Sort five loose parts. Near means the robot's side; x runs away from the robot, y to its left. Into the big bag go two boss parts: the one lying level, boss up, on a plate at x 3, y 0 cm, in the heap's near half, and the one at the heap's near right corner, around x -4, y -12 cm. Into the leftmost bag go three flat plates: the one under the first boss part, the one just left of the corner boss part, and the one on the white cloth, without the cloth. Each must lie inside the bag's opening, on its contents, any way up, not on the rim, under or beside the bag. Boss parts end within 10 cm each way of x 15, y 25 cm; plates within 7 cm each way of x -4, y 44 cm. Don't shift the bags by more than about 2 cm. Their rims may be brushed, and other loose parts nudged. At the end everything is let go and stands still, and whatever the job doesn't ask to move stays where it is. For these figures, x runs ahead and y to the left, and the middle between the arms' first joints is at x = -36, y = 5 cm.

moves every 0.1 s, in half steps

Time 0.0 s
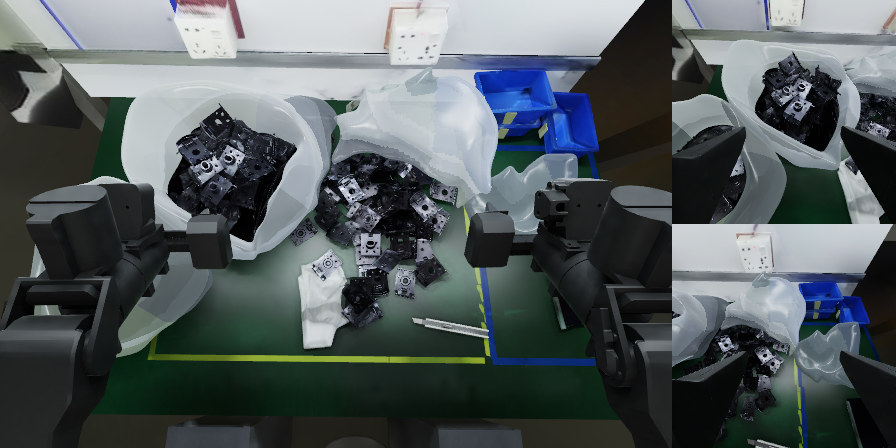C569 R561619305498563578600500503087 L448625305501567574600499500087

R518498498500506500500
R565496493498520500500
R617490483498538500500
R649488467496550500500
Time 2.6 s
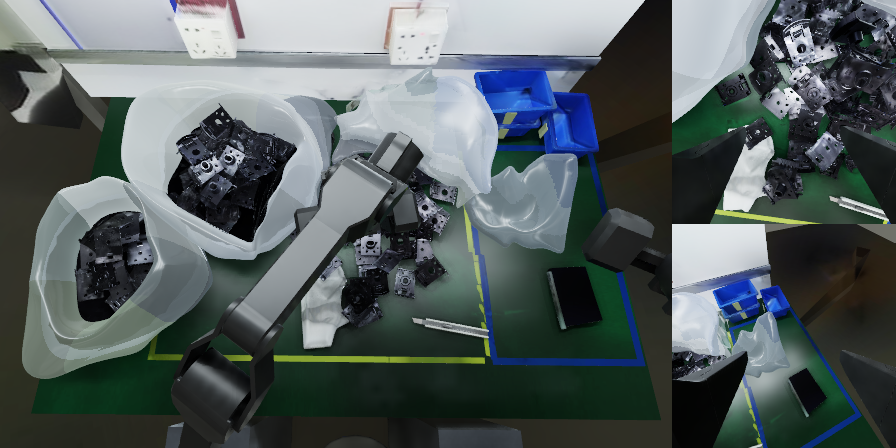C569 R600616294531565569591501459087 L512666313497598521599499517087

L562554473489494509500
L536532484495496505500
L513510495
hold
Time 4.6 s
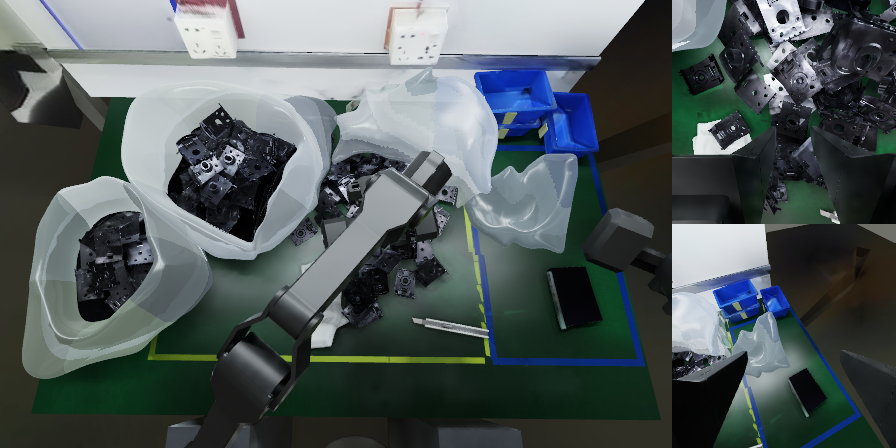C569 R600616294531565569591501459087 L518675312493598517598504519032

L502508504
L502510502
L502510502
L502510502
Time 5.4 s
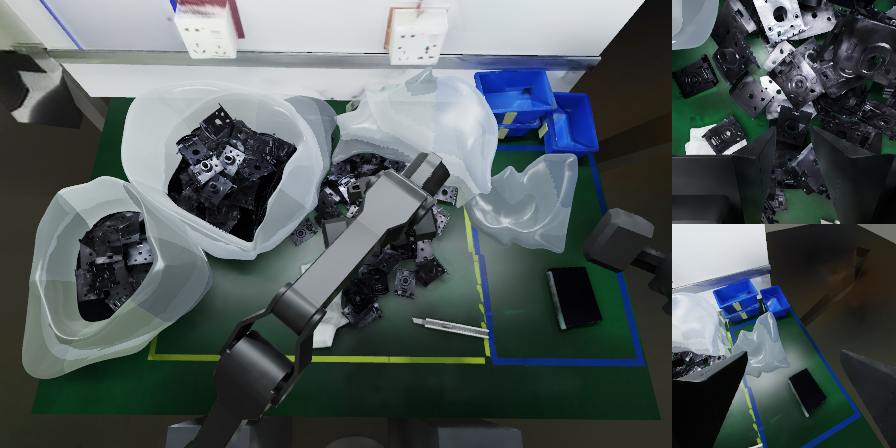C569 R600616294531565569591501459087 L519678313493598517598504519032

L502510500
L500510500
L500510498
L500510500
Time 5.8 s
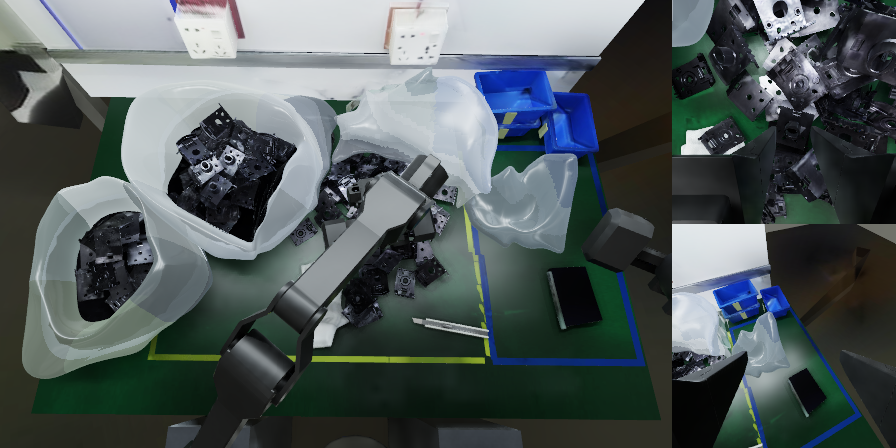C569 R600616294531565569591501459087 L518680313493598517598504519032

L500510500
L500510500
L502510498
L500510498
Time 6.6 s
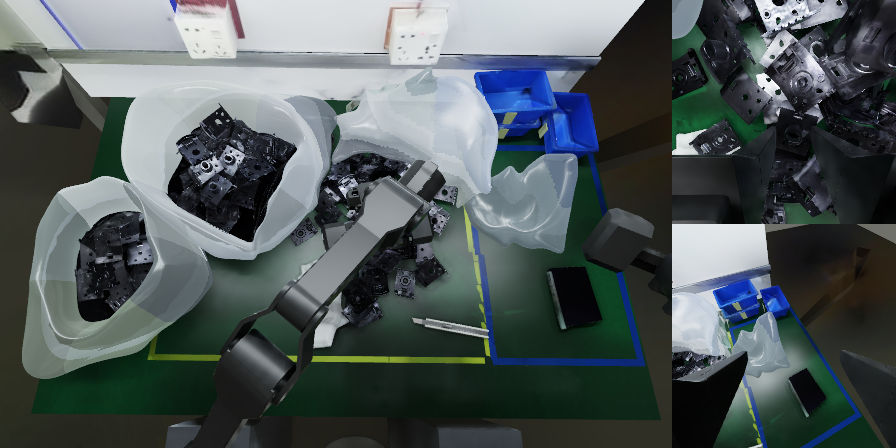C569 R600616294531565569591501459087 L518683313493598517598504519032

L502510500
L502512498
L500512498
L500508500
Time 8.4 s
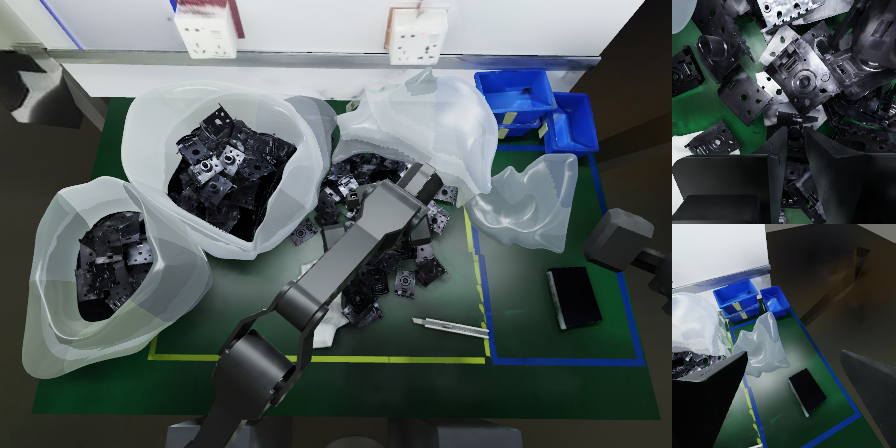C569 R600616294531565569591501459087 L517684313493598517598504519012

L473470489
L471456491
L477432489504502496490
L483412492507502493490
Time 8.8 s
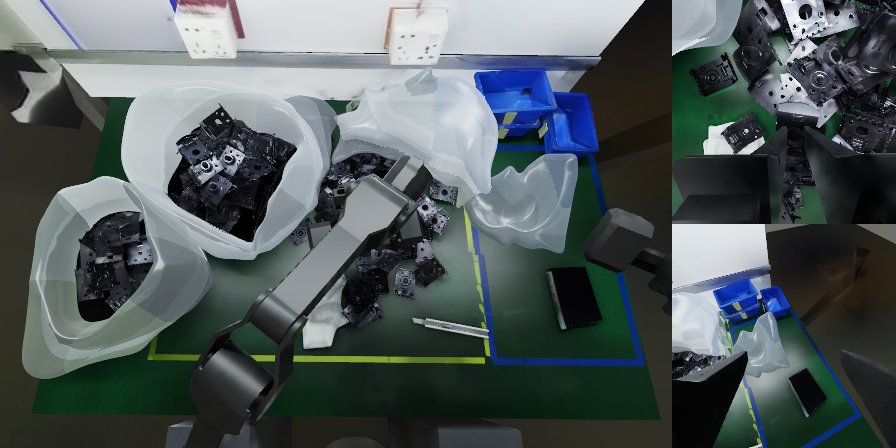C569 R600616294531565569591501459087 L512674311494598518598502518012

L490394497512506487490
L496394500514508484490
L487394507518508482490
L477396509518508482490
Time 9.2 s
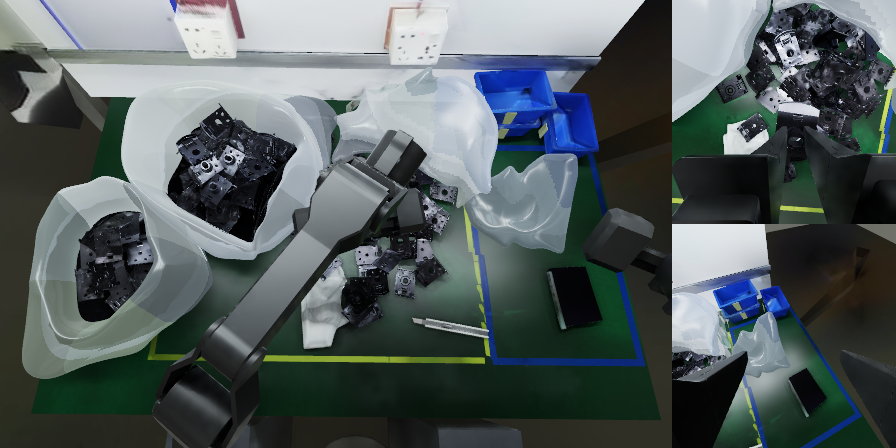C569 R600616294531565569591501459087 L510654312506596528599490513012

L464400512518508482490
L460402513518508480490
L465424510514506485490
L475442509509506489490
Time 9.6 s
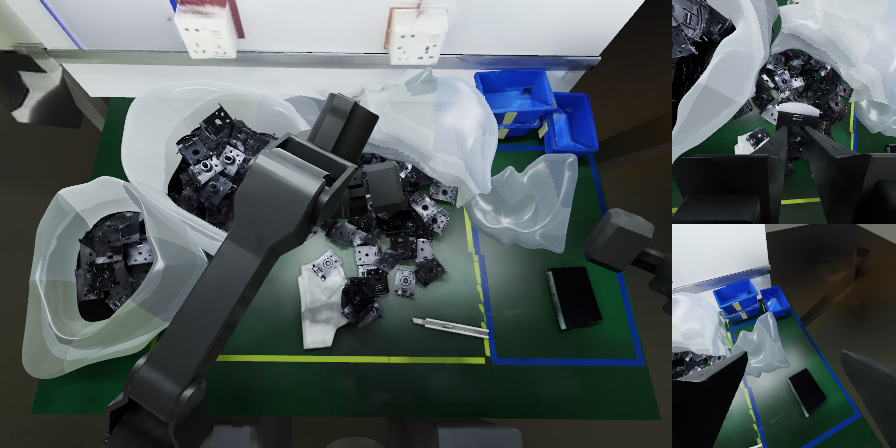C569 R600616294531565569591501459087 L503637315519591537597477507012

L489472505505504495490
L496488502
hold
hold
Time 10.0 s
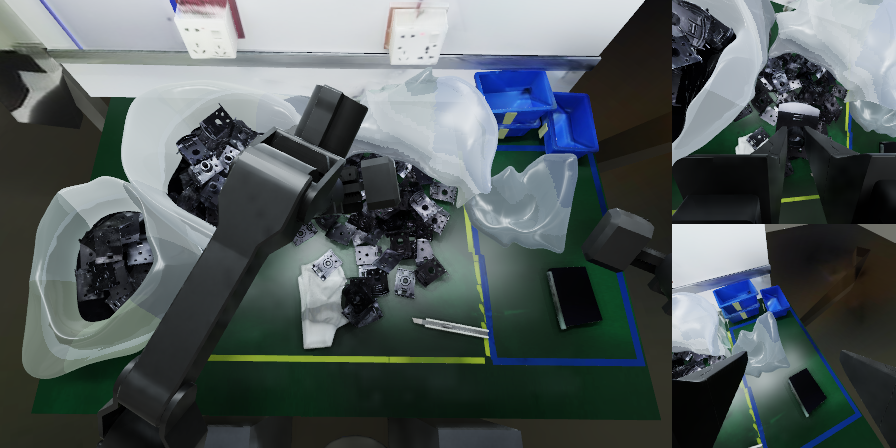C569 R600616294531565569591501459087 L503635315521590538597475505012

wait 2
L480500518500490498490
L428500562503468494490
L358506610503442488490
L301512632504424486490
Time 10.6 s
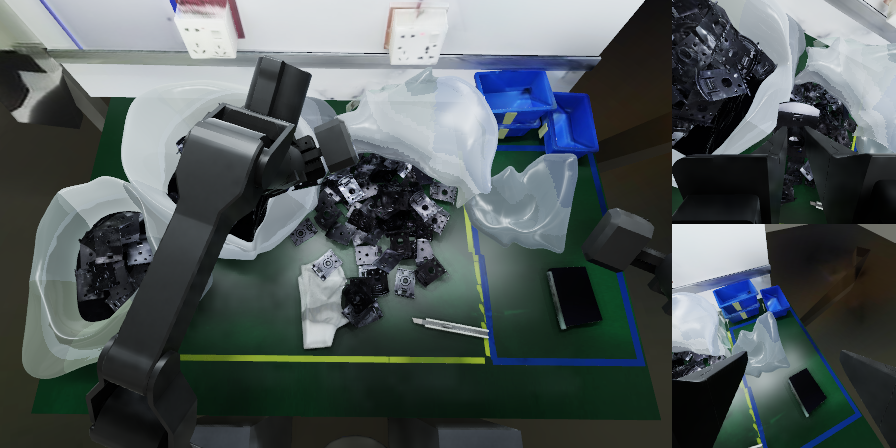C569 R600616294531565569591501459087 L483635329514589544590470531012

L275512619506420487490
L293510585508432487490
L358506546507456493490
L441504519502482496490
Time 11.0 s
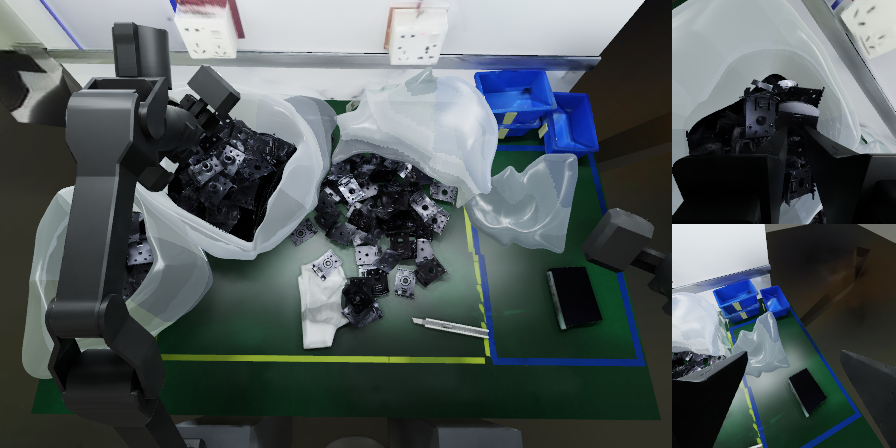C569 R600616294531565569591501459087 L448638344500586550569463563012

L491500505
hold
hold
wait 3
L502502500
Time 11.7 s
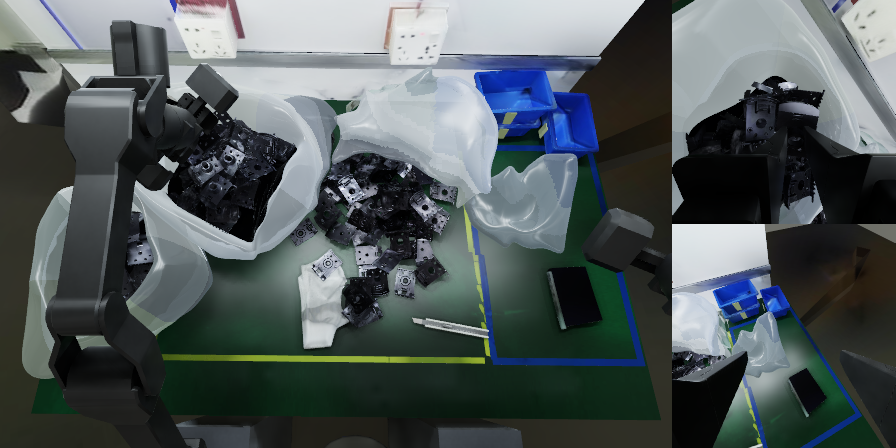C569 R600616294531565569591501459087 L448638344500586550568463563012

L500506500
L500510500
L498508500
L500506498
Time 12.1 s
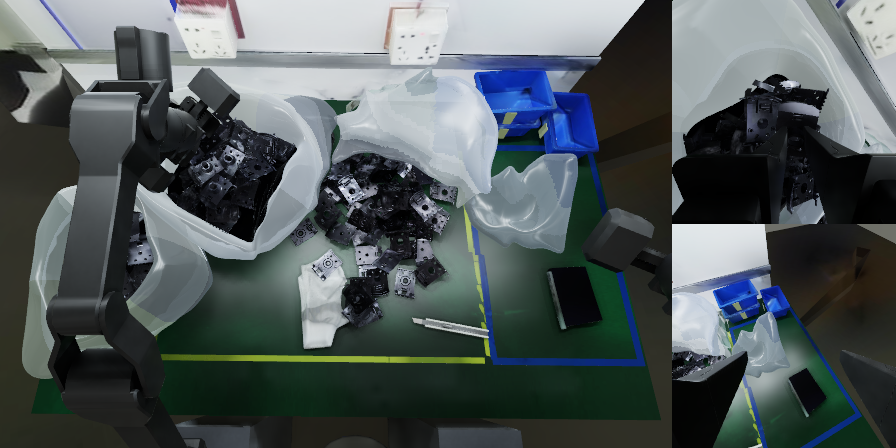C569 R600616294531565569591501459087 L448640344500587550568464563012

L500506500
L500506500
L500508500
L500506500
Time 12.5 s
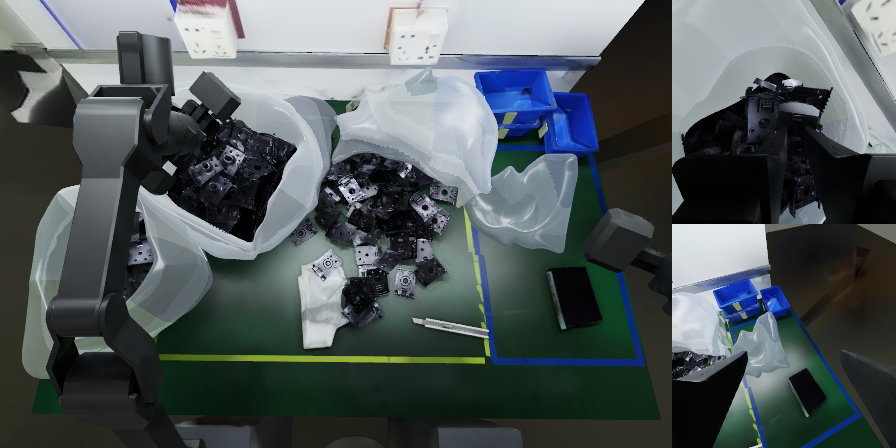C569 R600616294531565569591501459087 L448641344500587550568464563012

L500504502
L500504500
L500506500
L500508500
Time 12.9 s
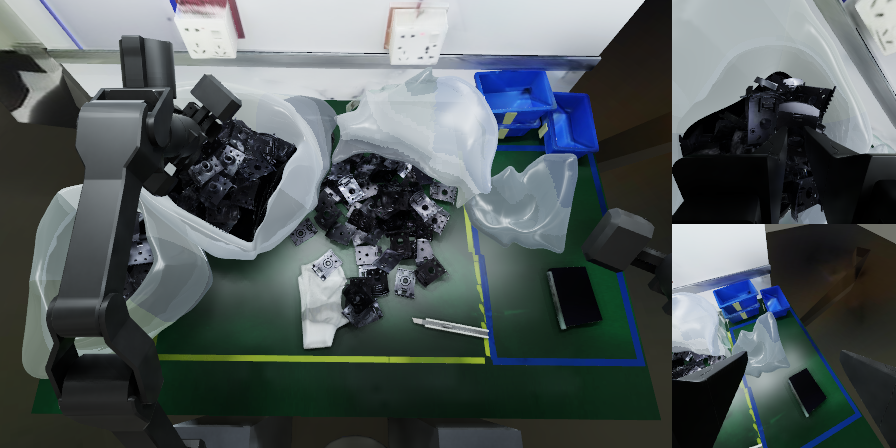C569 R600616294531565569591501459087 L448643344500587550568464563012

L500508500
L500506500
L500506500
L500508500
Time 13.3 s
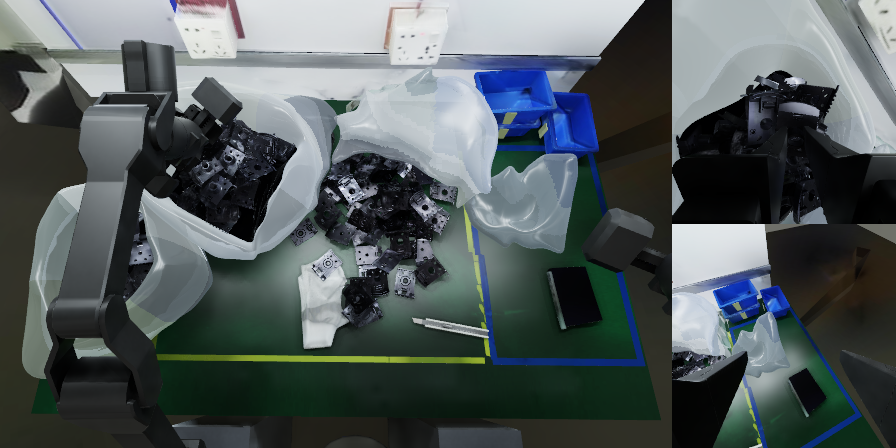C569 R600616294531565569591501459087 L448644344500586551568463563012

L500510500
L500500500
L500500500
hold
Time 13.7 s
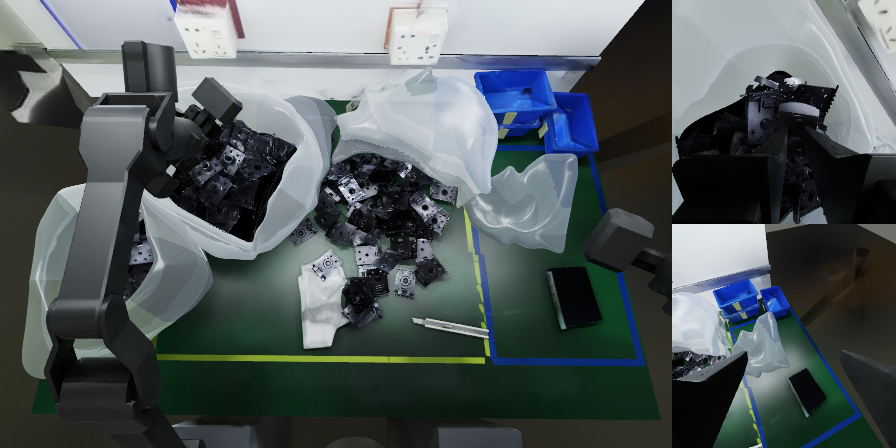C569 R600616294531565569591501459087 L448644344500586551568463563012

hold
L500502500500500500525
L500502500500500500525
L500502500500500500523
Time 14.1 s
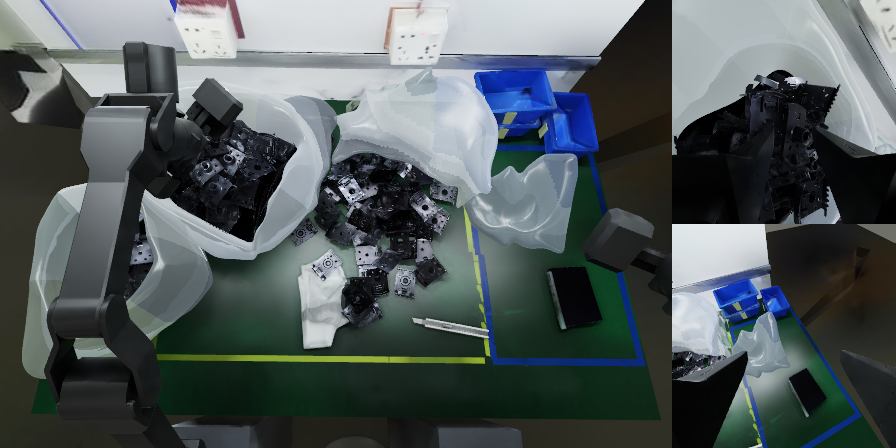C569 R600616294531565569591501459087 L448645344500586550568463563037

hold
hold
hold
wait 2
L502480498
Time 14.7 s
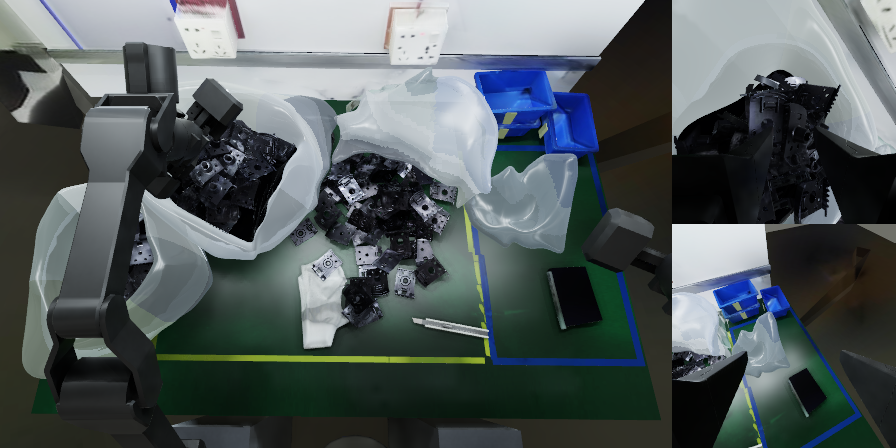C569 R600616294531565569591501459087 L448644344500586551568463563037

L504460498
L528440487509512505500
L551434474519524508500
L564440467519532512500
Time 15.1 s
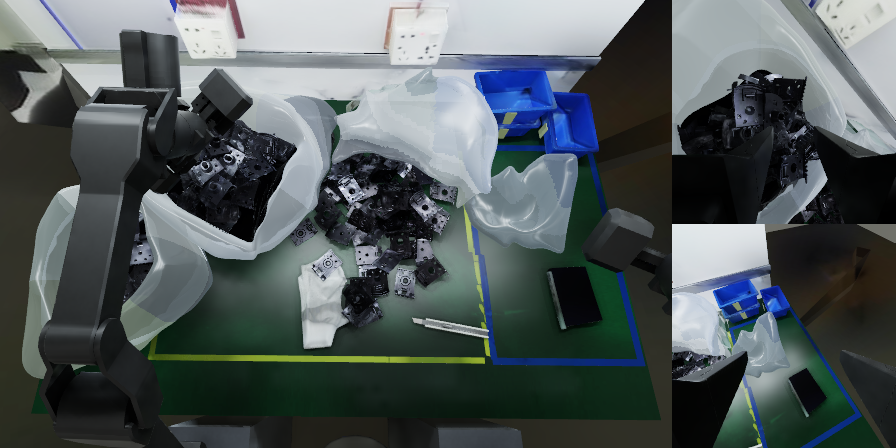C569 R600616294531565569591501459087 L455632341503582557576461552037

L562446469513532514500
L564454467508534515500
L562454467511534513500
L562452467515534514500
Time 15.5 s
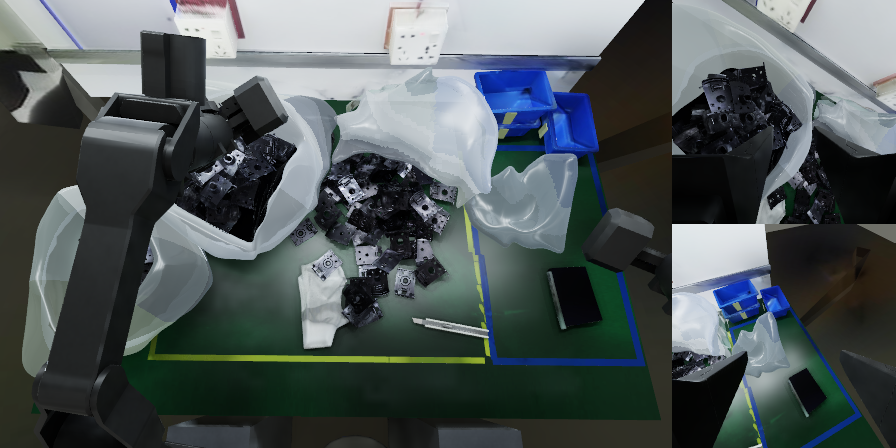C569 R600616294531565569591501459087 L467622335510578562589465530037

L564452465515534514500
L551462474513528512500
L539472480509520507500
L517488490504510502500
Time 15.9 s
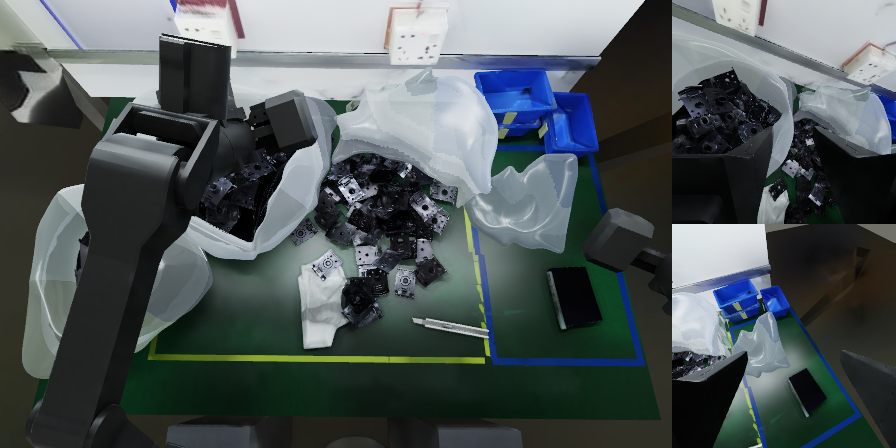C569 R600616294531565569591501459087 L477616330516574566594469511037

L506494497
hold
hold
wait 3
L502504500500502502500
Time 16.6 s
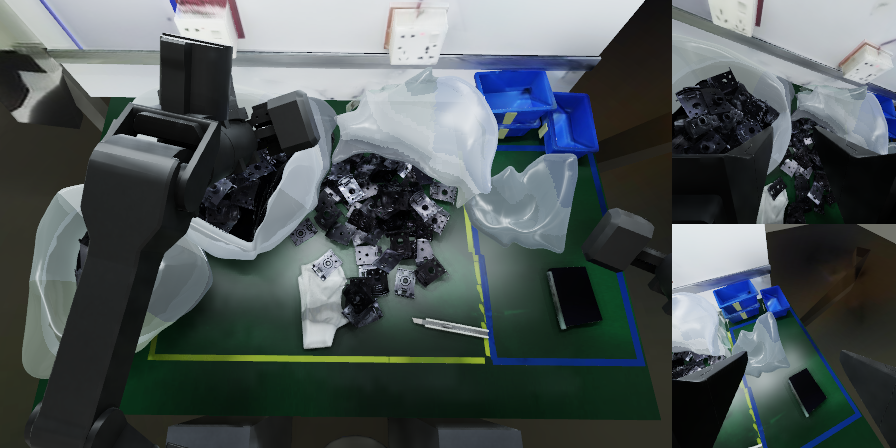C569 R600616294531565569591501459087 L477615330517573566595469511037

L506514501497508506500
L516526500497516512500
L526538501494524515500
L536550498492532519500
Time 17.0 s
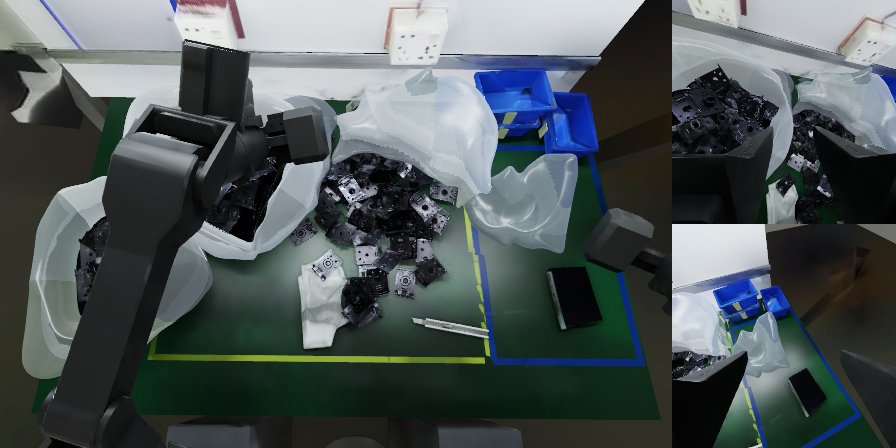C569 R600616294531565569591501459087 L481621330519577561597477499037

L540560499491540523500
L547568493491546525500
L550574490489552527500
L552580484489556527500
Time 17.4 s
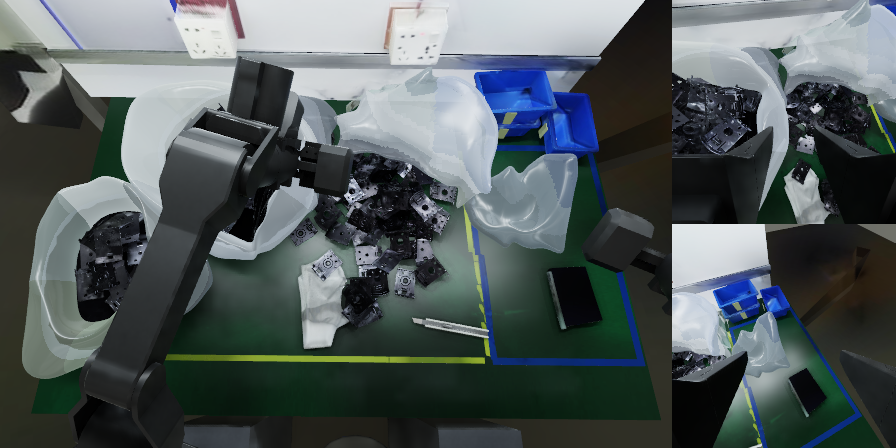C569 R600616294531565569591501459087 L490634328523585548594492468037

L555582480491560525500
L553584476491562525500
L552584472491564523500
L550584468492564521500
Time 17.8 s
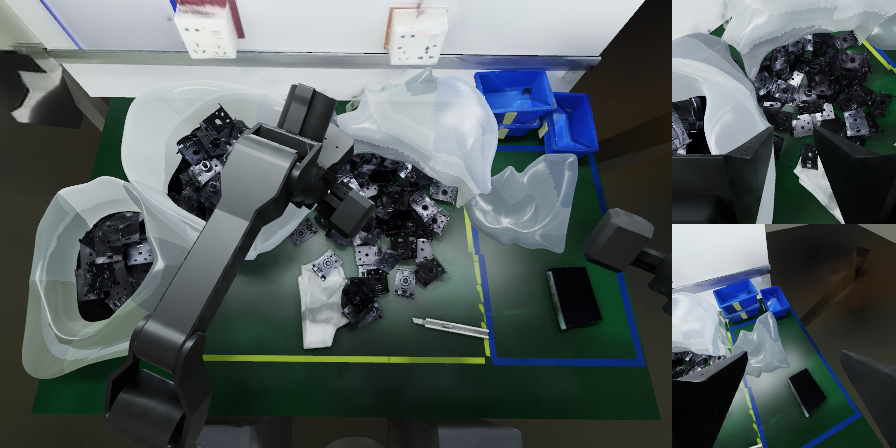C569 R600616294531565569591501459087 L500651323527591531572502430037

L547580463490562517500
L543574463492560515500
L539570462492558513500
L535564462493554509500
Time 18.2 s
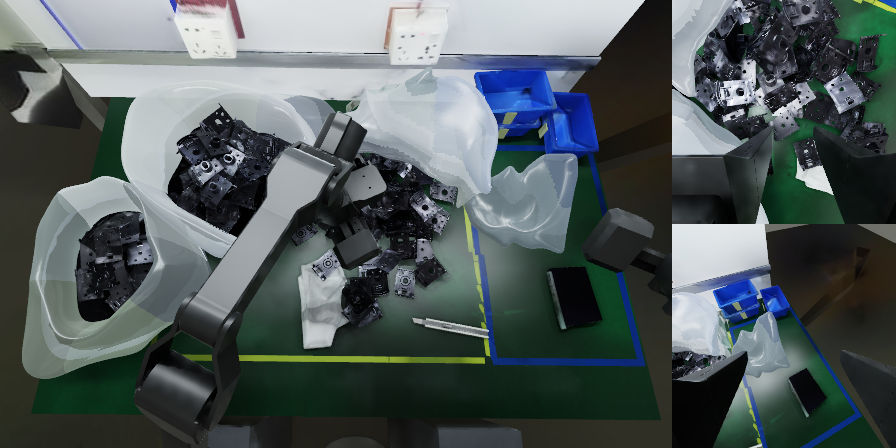C569 R600616294531565569591501459087 L508665316527595513537502407037

L530556465493548507500
L524548469495540505500
L519538474496532504500
L514528480496524502500
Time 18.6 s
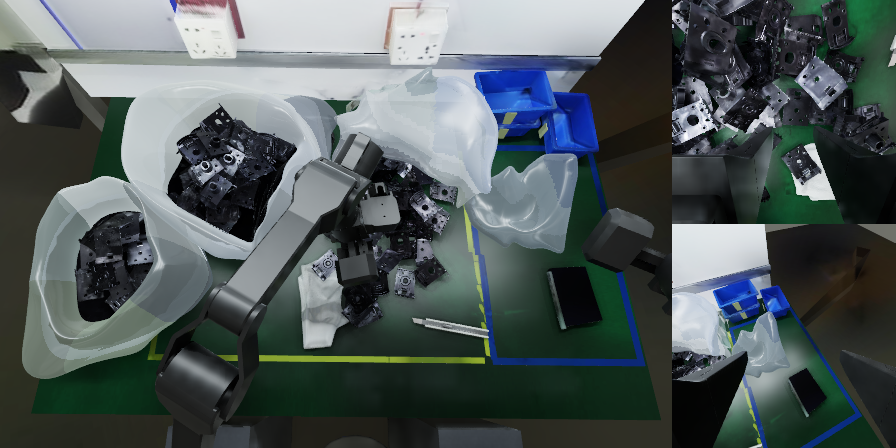C569 R600616294531565569591501459087 L513674310527596502512499401037

L507516489498516502500
L503508494500506502500
hold
hold
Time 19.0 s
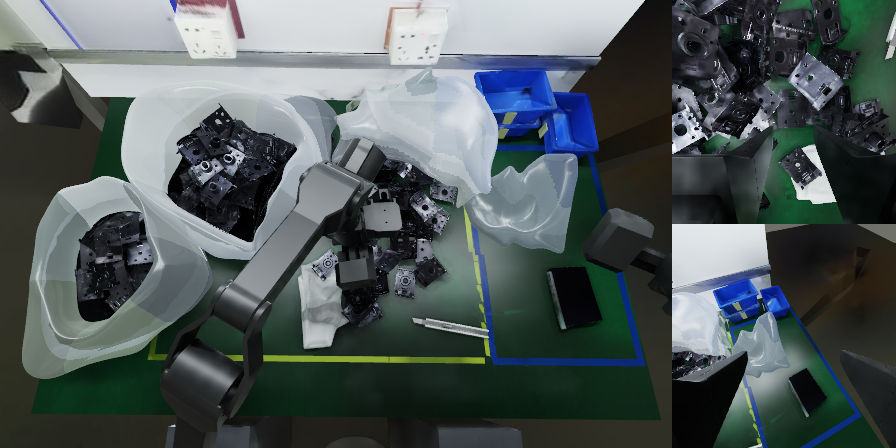C569 R600616294531565569591501459087 L513676309526597500507498400037

hold
hold
L504502498500500496500
L504504496501502494500
L504506498501500494500
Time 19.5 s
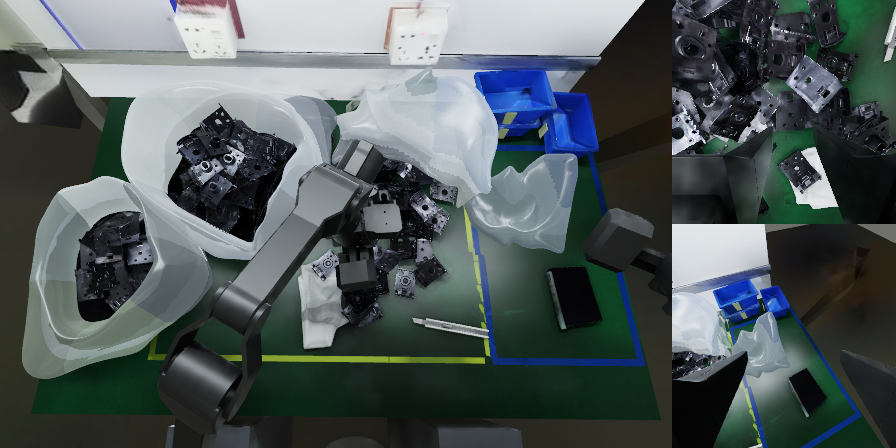C569 R600616294531565569591501459087 L514676308528596500507498400037

L504506500501500494500
L504506498
L504508498501502494500
L504506500501500494500
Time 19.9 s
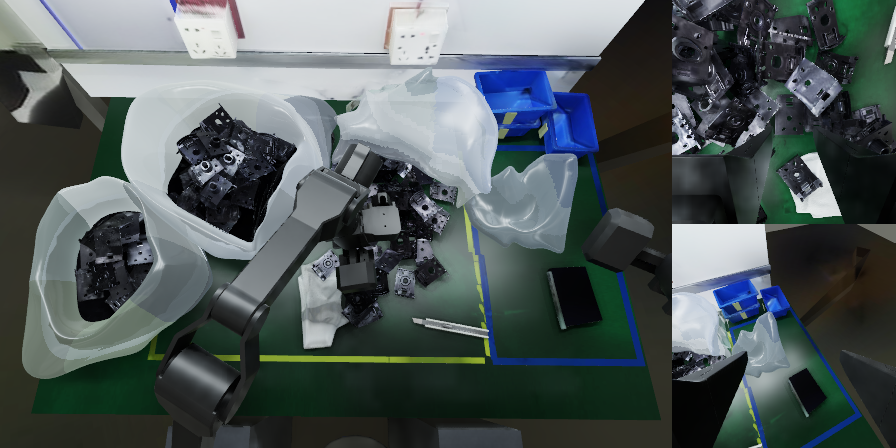C569 R600616294531565569591501459087 L515678308532595500506498400037

L504508498499500494500
L504508500501500494500
L502506500
L502506500500500496500
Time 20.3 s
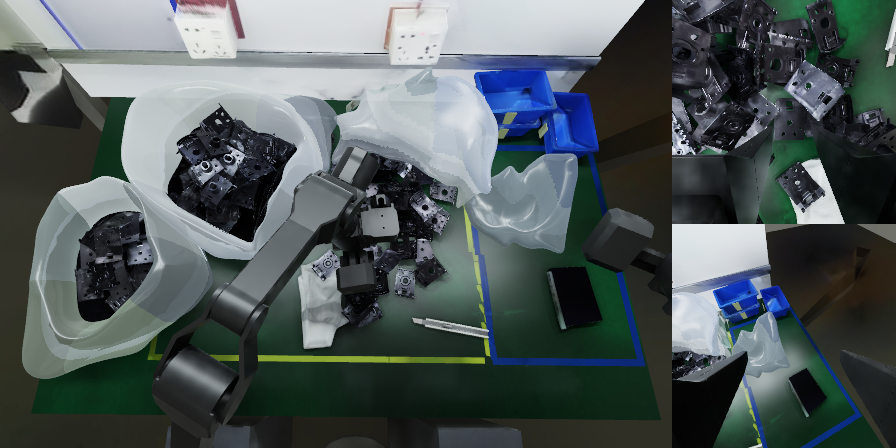C569 R600616294531565569591501459087 L516679308535594501506498400037

L502506500
L502508498500500496500
L502508498
L502506498500502498500
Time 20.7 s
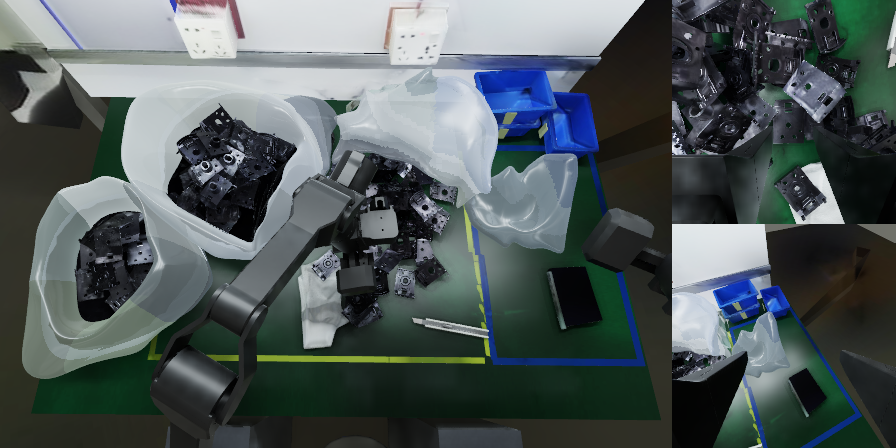C569 R600616294531565569591501459087 L516681308537593501506498400037

L502506500
L502508500498500498500
L500510498
L500510500
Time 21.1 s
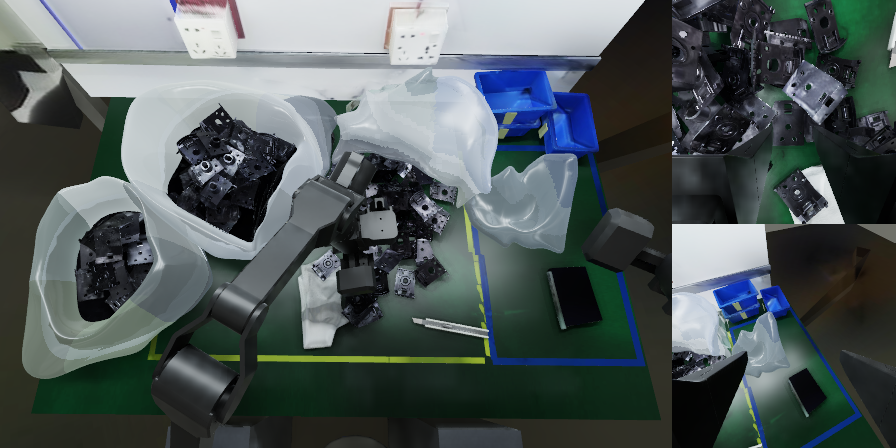C569 R600616294531565569591501459087 L516682307538593500506498400037

L498512500
L500510500
L500512500
L498512498
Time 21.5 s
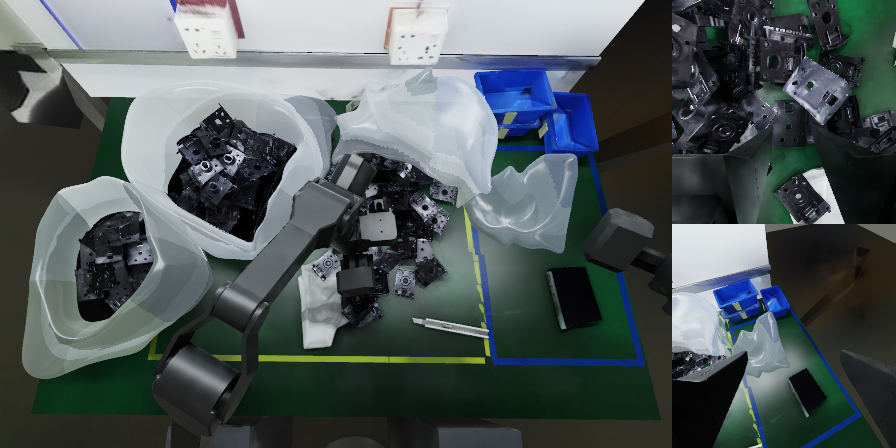C569 R600616294531565569591501459087 L516684307538592500506498400037

L498512500
L500510500
L500510500
L500510500
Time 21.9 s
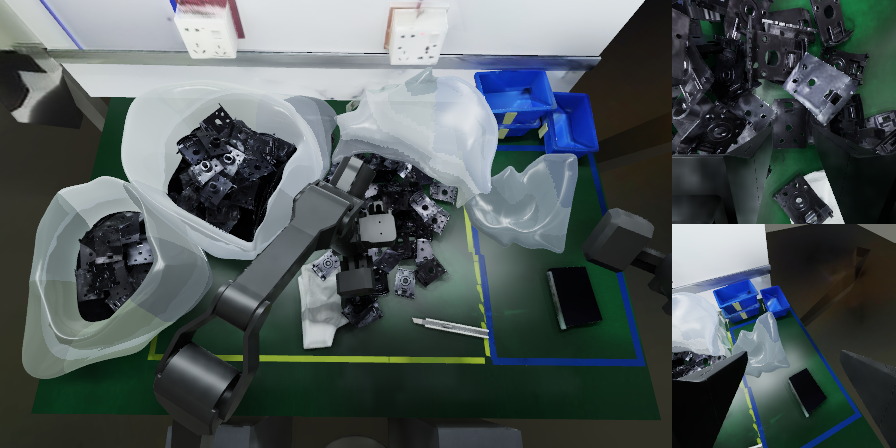C569 R600616294531565569591501459087 L516685307538592500506498400037

L500510500
L500512500
L500510500
L500512500
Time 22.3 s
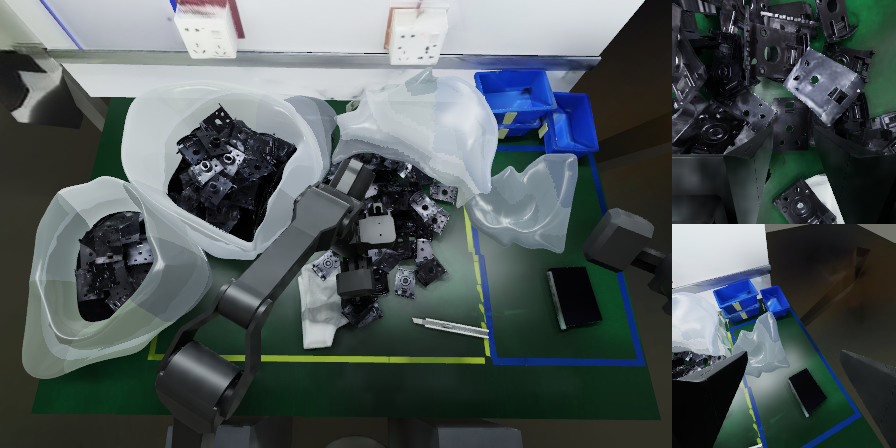C569 R600616294531565569591501459087 L516687307538593500506498400037

L500510500
L498512500
L498508500
L500500500
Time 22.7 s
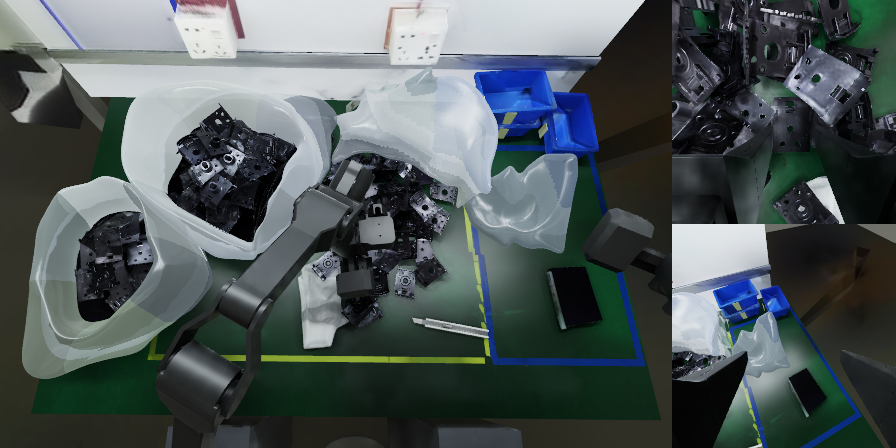C569 R600616294531565569591501459087 L517688308538592501506498400037

hold
hold
hold
L500502502500500500506
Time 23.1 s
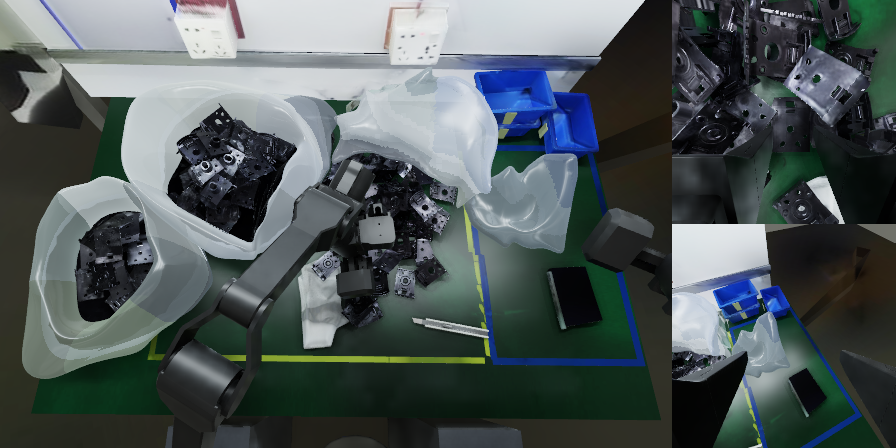C569 R600616294531565569591501459087 L517688308538592500506498400037

L498506504500500500506
L500506504500500500509
L502506504500500500505
L499508506500500500509
